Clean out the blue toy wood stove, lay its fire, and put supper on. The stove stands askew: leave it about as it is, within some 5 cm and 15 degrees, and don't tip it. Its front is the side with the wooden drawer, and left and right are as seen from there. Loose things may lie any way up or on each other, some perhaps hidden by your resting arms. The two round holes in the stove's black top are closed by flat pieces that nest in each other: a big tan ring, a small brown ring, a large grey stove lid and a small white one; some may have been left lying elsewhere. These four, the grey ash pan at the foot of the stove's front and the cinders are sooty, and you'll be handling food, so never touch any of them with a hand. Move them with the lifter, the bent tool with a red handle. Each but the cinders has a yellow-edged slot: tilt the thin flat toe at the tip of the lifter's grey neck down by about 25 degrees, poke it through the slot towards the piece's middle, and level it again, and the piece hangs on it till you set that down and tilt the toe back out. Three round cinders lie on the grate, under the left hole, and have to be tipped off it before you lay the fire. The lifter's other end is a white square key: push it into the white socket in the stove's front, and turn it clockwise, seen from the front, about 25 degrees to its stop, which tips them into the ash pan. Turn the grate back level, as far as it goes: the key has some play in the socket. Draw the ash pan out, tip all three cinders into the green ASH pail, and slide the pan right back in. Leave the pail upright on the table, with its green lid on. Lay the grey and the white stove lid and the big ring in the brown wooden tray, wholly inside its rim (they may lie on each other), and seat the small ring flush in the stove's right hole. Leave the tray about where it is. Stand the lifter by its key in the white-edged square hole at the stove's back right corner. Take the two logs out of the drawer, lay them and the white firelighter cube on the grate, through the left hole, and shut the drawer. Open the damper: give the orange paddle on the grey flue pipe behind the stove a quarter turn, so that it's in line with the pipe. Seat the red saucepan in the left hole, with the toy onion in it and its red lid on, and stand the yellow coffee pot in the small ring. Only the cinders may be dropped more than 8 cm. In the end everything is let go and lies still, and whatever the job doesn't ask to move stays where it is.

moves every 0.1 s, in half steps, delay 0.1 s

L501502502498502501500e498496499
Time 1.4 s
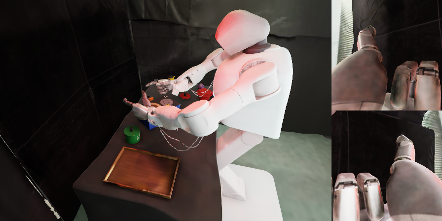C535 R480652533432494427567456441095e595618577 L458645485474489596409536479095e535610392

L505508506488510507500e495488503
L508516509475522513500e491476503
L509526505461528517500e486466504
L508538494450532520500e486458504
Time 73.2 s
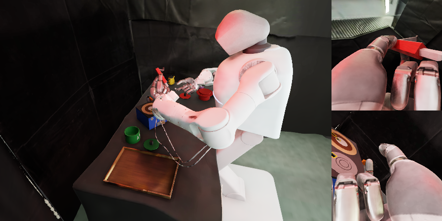C535 R520649529418477448529404496028e647641566 L495609484525432569475565572014e545607374

hold
L510510516491504503490e494498505
L536538553469514512490e482490518
L563574588445524521490e465478531
L575602596427528532490e455466545
L566620577418524544490e453452551
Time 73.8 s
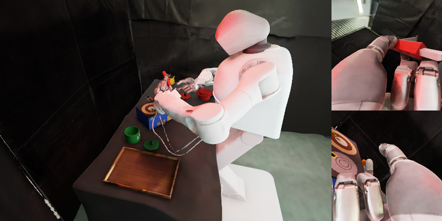C535 R520649529418477448529404496028e647641566 L505622498541461582475582552014e541603378

L538622545415518553490e455440553
L503606511420510557490e461434551
L474578490433502555490e472436544
L464546481451496546490e481446534
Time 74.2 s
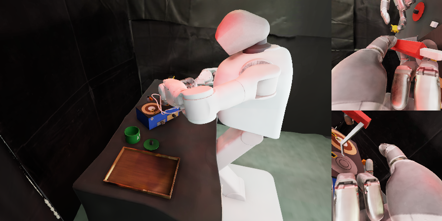C535 R520649529418477448529404496028e647641566 L510647504551534579443582501014e532592389

L473520486473496527490e492466520
L489504495491500510490e498488508
hold
hold
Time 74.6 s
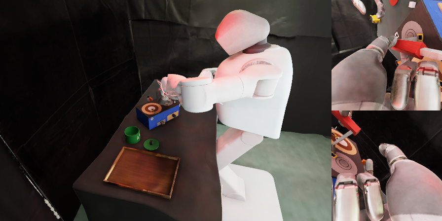C535 R520649529418477448529404496028e647641566 L505651502542555572431571486014e530585393

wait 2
L496504499
L496510499502502499490
L500512500
L500510500e495472515
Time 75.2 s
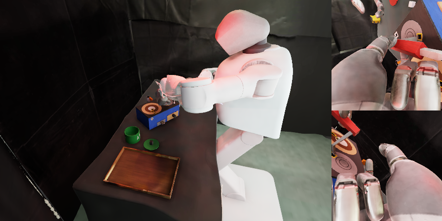C535 R520649529418477448529404496028e647641566 L505652502542555572431571487014e530585393

L499508502e494464521
L497504503
L499508502
L499506502
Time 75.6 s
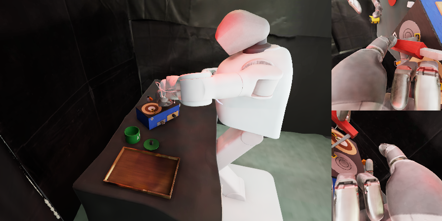C535 R520649529418477448529404496028e647641566 L505654502543555572431571487014e529581395

L501506498506500502490e499486504
L502508494514498502490e502490494
L500506492516498503490
L501508490514500502490
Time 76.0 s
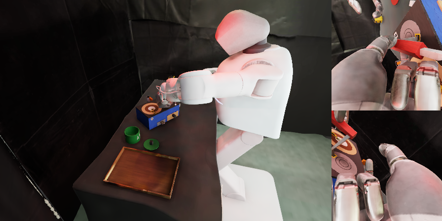C535 R520649529418477448529404496028e647641566 L505655502542551575430571491014e529580396

L501508490516500503490
L503508490516500501490
L503510490516500501490
L501508490516500503490
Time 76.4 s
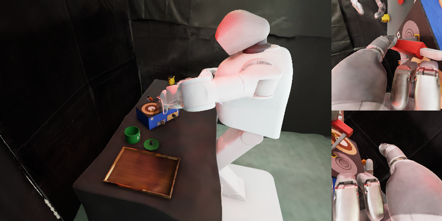C535 R520649529418477448529404496028e647641566 L505657500541541581429570501014e531585391

L501508490516500503490
L500508492516500503490
L500508492516500501490
L502508492516500501490
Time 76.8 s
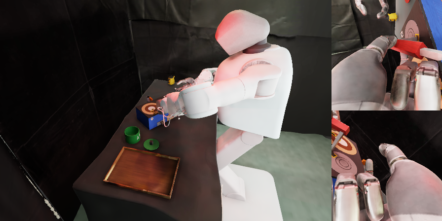C535 R520649529418477448529404496028e647641566 L505659498540531586427568510014e532590388

L502510492514500502490
L502510492514500502490
L502508492512500502490
L502506494510500501490
